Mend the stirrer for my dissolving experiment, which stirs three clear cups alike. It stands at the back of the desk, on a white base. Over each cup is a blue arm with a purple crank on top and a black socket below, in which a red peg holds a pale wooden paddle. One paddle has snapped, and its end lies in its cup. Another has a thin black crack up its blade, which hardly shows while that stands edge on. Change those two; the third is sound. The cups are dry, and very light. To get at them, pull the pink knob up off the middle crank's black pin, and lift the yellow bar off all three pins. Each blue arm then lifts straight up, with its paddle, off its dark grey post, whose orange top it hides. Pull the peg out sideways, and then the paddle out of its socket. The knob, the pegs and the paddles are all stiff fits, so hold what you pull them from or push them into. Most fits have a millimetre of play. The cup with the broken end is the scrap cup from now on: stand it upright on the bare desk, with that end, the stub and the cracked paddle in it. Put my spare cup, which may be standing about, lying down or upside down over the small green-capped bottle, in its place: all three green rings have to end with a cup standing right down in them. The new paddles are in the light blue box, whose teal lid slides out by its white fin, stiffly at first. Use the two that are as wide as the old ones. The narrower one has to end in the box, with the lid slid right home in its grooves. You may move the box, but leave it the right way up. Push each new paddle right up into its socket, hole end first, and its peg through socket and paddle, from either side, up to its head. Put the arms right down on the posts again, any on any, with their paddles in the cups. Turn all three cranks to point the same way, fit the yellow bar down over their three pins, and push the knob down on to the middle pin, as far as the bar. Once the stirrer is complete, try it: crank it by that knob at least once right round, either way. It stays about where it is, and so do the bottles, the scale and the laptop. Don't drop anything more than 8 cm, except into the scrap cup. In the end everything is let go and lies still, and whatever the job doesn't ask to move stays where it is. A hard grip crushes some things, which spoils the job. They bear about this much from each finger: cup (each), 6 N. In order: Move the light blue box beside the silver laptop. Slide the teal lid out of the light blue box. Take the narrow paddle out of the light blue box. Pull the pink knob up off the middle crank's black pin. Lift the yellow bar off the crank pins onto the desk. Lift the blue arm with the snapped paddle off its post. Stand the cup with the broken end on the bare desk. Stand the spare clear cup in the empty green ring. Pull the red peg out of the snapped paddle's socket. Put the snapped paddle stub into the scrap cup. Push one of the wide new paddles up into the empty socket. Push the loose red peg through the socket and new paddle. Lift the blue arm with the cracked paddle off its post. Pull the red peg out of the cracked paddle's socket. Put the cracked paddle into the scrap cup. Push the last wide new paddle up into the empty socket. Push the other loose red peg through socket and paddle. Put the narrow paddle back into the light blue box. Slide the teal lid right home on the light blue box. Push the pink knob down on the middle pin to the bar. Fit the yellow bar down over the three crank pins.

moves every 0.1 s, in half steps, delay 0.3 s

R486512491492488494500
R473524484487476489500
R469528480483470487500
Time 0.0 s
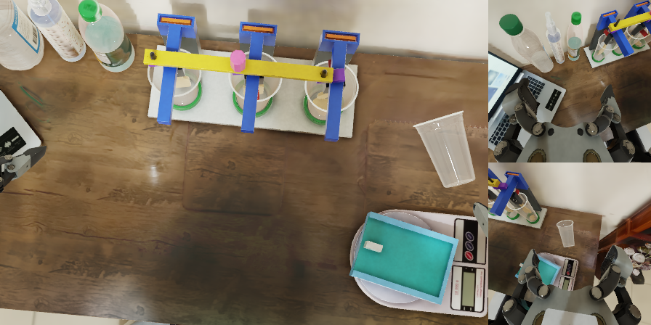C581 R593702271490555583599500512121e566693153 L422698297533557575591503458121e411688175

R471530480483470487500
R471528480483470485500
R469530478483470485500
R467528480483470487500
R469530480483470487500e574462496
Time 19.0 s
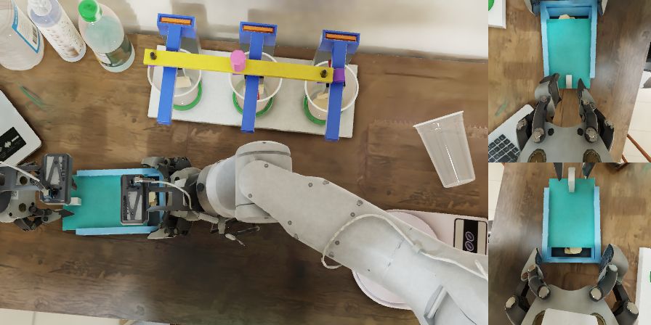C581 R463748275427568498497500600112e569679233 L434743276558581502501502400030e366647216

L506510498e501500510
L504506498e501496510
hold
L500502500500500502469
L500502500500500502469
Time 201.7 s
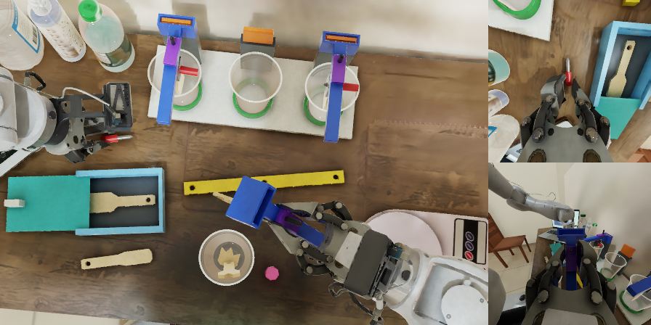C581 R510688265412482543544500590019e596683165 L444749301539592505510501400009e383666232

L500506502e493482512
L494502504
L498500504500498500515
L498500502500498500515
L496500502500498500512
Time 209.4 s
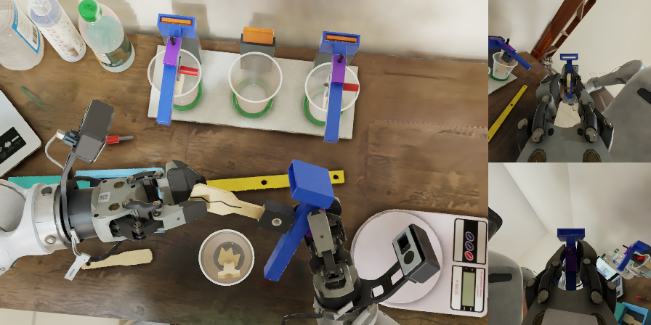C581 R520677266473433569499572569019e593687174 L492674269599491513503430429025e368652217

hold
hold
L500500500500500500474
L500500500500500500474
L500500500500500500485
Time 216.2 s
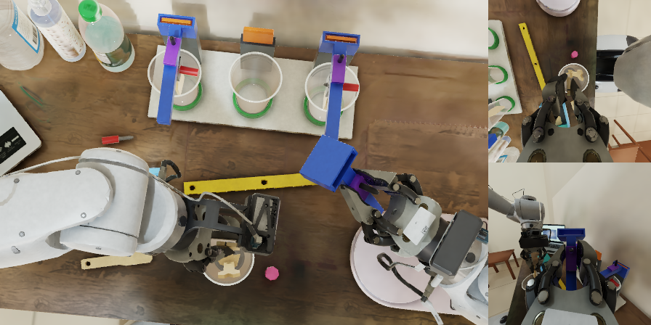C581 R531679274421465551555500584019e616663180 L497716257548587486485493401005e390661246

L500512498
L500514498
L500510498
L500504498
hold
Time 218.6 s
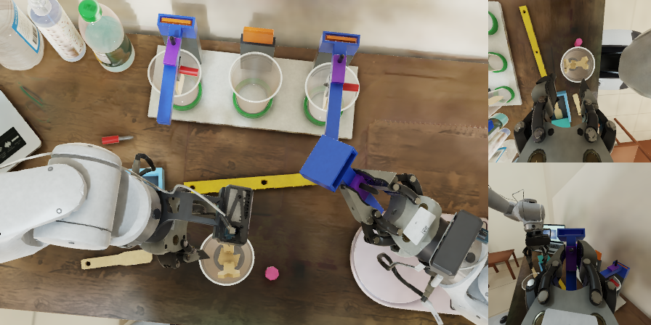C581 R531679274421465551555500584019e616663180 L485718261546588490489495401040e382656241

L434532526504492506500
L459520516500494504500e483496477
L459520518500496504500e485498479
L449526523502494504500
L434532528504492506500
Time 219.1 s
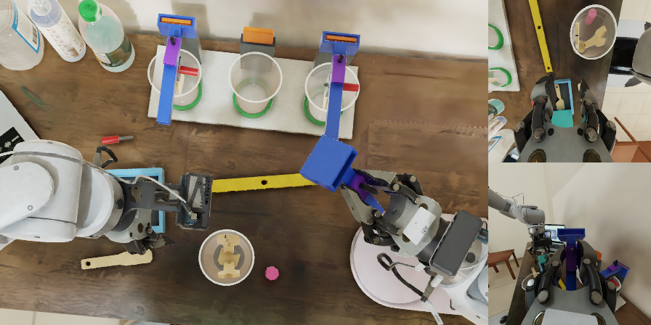C581 R531679274421465551555500584019e616663180 L474724266543590494494497400041e376652235

L459520516502496504500
L457520515502494504500
L453524519504494504500
L447526521502494506500
L459520516502496504500
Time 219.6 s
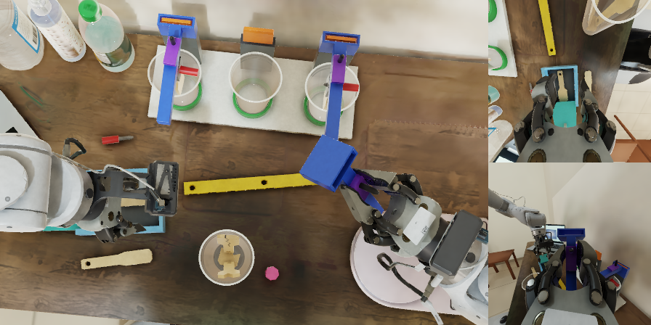C581 R531679274421465551555500584019e616663180 L463729271541591498497499400041e372649231

L475512511
L490518505
L496524504500498500500
L496524502
L498520500
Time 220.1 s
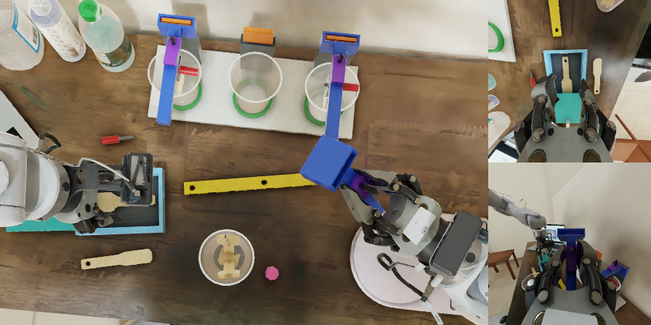C581 R531679274421465551555500584019e616663180 L454734275538592501500501400041e370647229

L498516502
L498516500500498502500
L498514500
L498514498
L498514500
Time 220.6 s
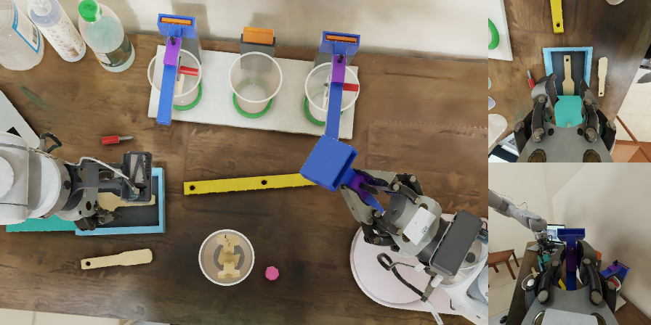C581 R531679274421465551555500584019e616663180 L453738276538593502502502400041e371649229

L500510500
L500506498
hold
hold
hold
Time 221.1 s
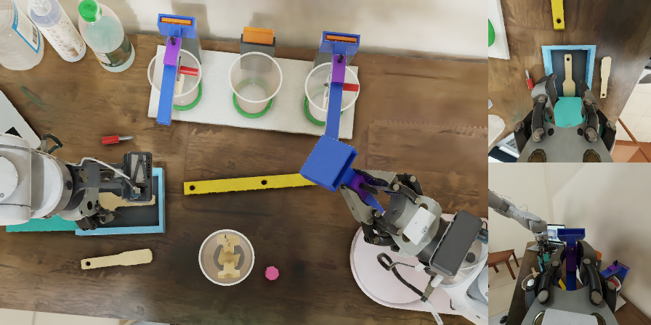C581 R531679274421465551555500584019e616663180 L453740276537593503502502400041e372651229

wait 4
L506512502500498504500
L510524503502498508500
L512528501502498508500
L510528503502498508500
L506536500500498506483
L504542498500500502483
L500530498500500500488
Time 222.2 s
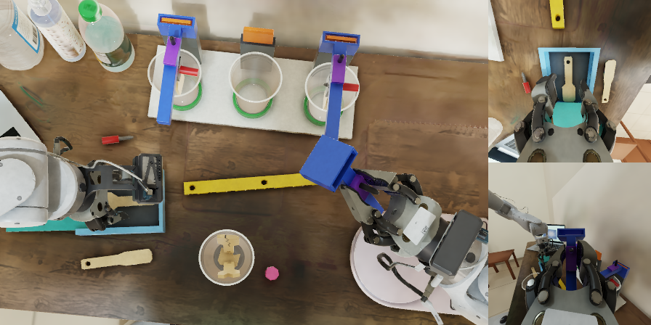C581 R531679274421465551555500584019e616663180 L454746276531595504504503400041e374655231

L500516498
L498508498
L496506496
L496504496498500502485
L496504496498500502485
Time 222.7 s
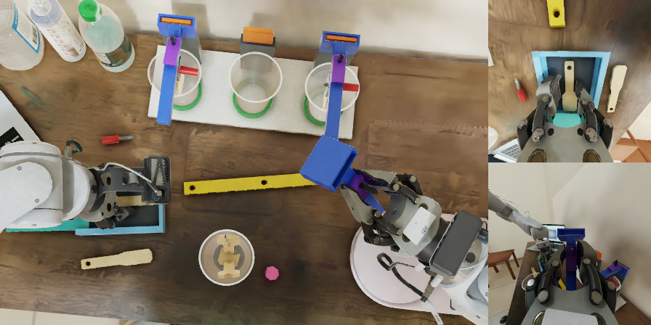C581 R531679274421465551555500584019e616663180 L455751277531595504504503400025e377658232

L496504498500498502489
L496504498500498502491
L496504498500500502491
L496504498500500502491
L496500498
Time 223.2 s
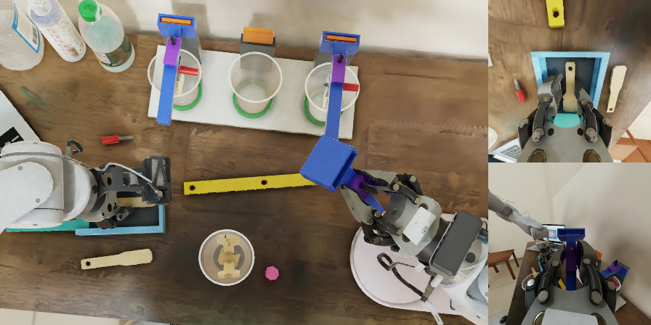C581 R531679274421465551555500584019e616663180 L455751277531595504504503400020e377658232

L496496498
L504498492498514502490
L513498487500528500494
L512502493500518498495
L510504495498504498495
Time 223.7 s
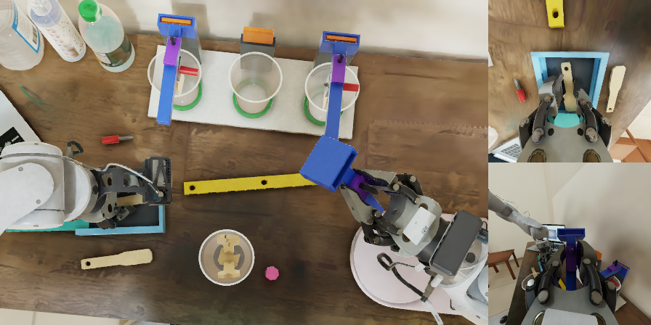C581 R531679274421465551555500584019e616663180 L455751276530595502500503400016e377658232

L508504496498500498505
L508502496
L506502494500500500520
L506502494500500500520
L504502496500502500514
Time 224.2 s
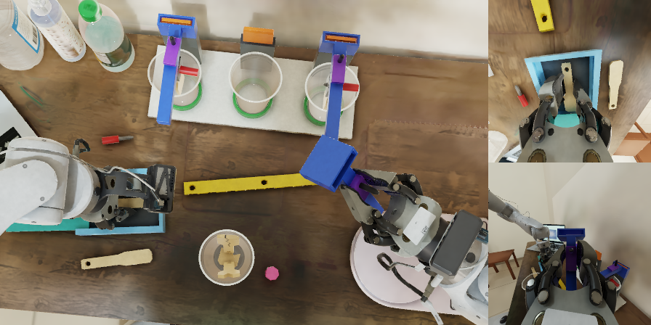C581 R531679274421465551555500584019e616663180 L456751275530595500492503400016e378658233

L504502492498502500505
L502502492
L502502492
L502502492
L494494492498500498506
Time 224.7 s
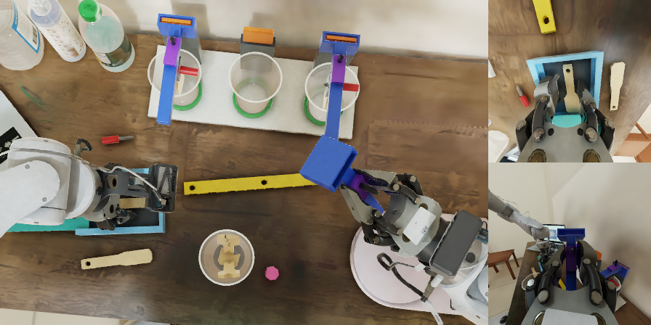C581 R531679274421465551555500584019e616663180 L457751276530595501492504400032e377658233

L486486493498500498506
L472488502
L469492510
L471496510
L477498509
L481498509
L483498509
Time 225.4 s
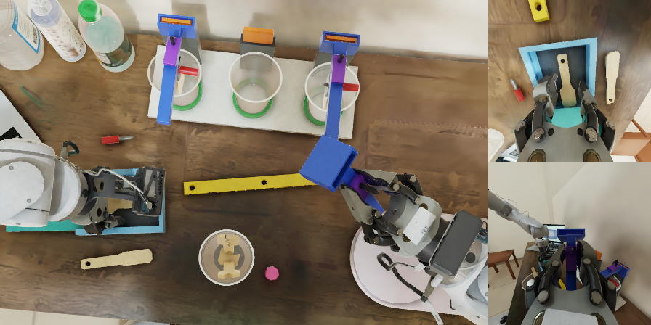C581 R531679274421465551555500584019e616663180 L451750274531595499492502400037e375655231

L489496509
L493500510
L497504510
L498504508
L500504506
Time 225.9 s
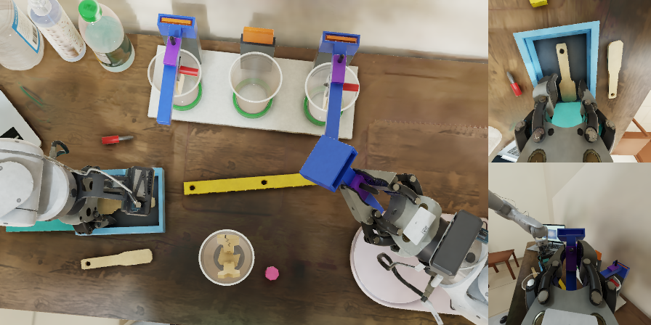C581 R531679274421465551555500584019e616663180 L449751274531595499492502400037e374654230

L500506506
L500504506
L500504506
L500504506502500502489
L500504506502500502489
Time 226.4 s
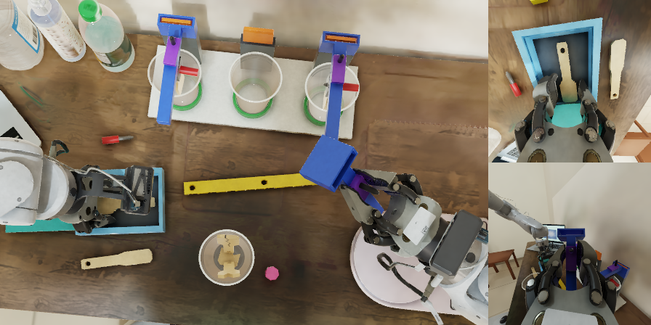C581 R531679274421465551555500584019e616663180 L448751275531595499491502400037e374654230

L500504506502498502490
L498500504502498500495
L498498504502498500495
L498498504502498500495
L498498504502500500505
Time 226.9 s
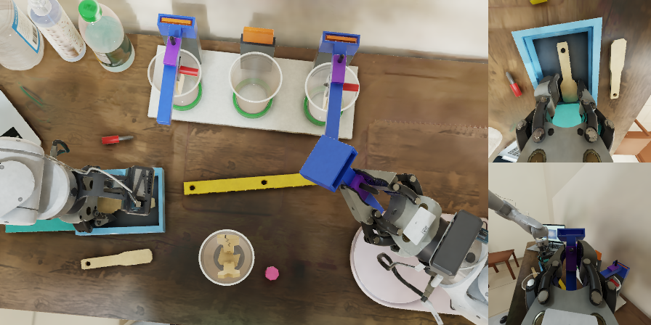C581 R531679274421465551555500584019e616663180 L448751275531595499491502400031e374654230

L498498504
L498498504
L498498504
L498498504
L498500504
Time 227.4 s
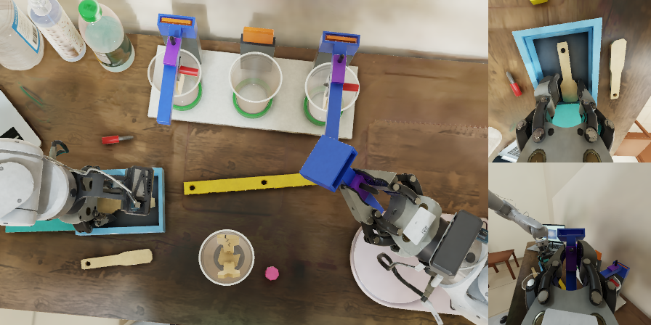C581 R531679274421465551555500584019e616663180 L448751275531595500491503400031e374654230

L498500504
hold
L498496502
L498494502
L506496502500502500500
L512498503500508500500
L518498503500510500500
L518498503500510500500
L512500501498506498500
L506502500
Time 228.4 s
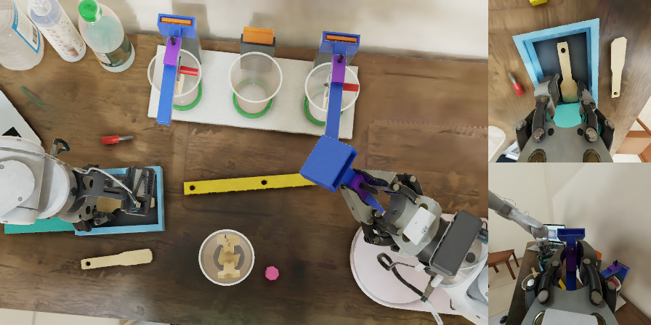C581 R531679274421465551555500584019e616663180 L449751275530595499488503401031e374654231

hold
L506500498
L504500498500502500514
L504500498500502500511
L504500498500502500507
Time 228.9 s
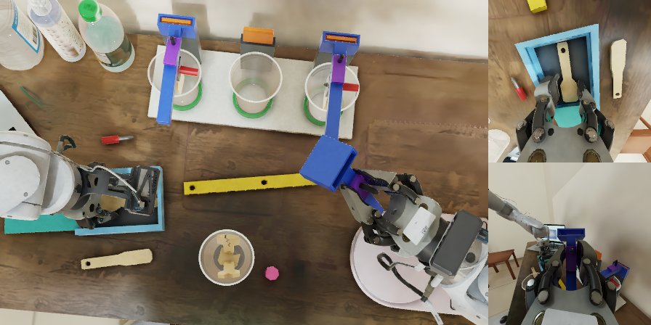C581 R531679274421465551555500584019e616663180 L450751276530595498485503401031e375655232

hold
hold
hold
L494498500500494500500
L490498499500488500500
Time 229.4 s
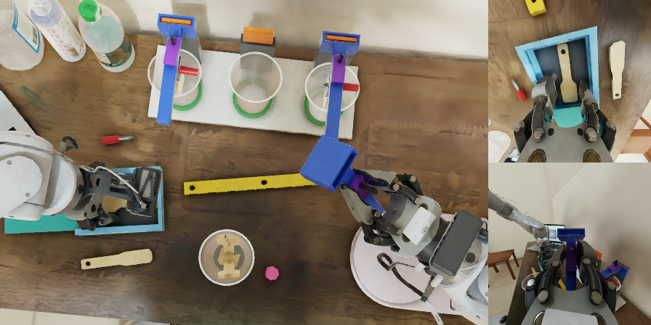C581 R531679274421465551555500584019e616663180 L451751276530595498484503401040e375655232

L488500499500490500500
L490500499500490500500
L490498499500488500500
L490498499500490500500
L494502500
L498506500
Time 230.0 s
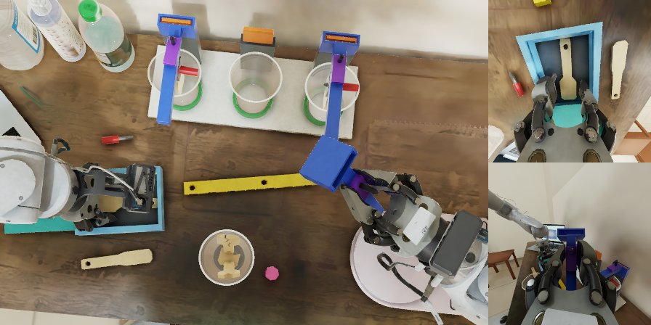C581 R531679274421465551555500584019e616663180 L448751276530595501494503400040e374654231

L500504500
hold
L498502500500500500486
L498502500500500500486
L498502500500500500490
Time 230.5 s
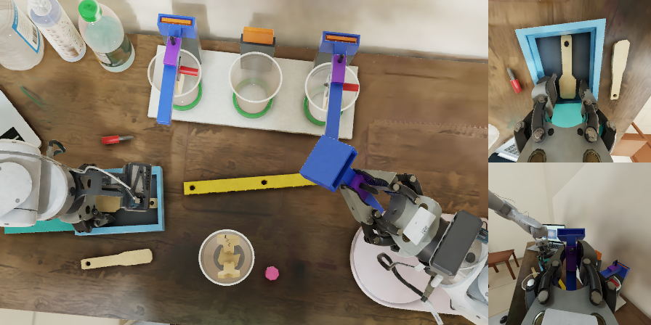C581 R531679274421465551555500584019e616663180 L448751276531595501496503400040e374654230

hold
hold
hold
L498502500500500500506
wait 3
L498500500500500500514
L498500500500500500506
hold
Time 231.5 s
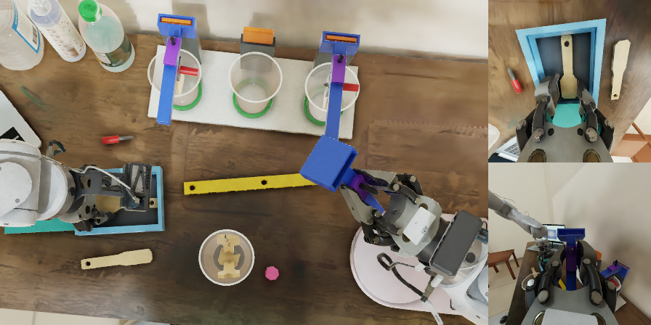C581 R531679274421465551555500584019e616663180 L448751276531595502496503400031e374654230

hold
hold
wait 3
L500500500500500502488
L500500500500500500488
L502500500500500500492
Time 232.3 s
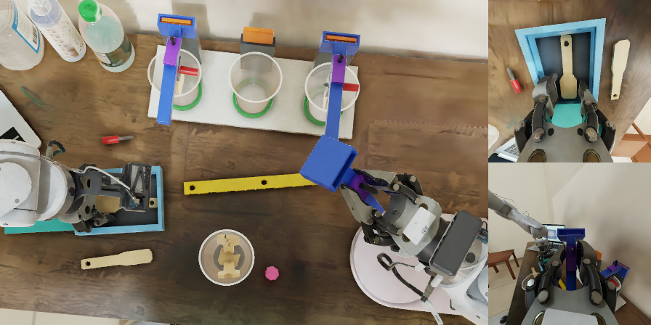C581 R531679274421465551555500584019e616663180 L448751276531595502496503400038e374654230

hold
hold
hold
L502500500500500500506
hold
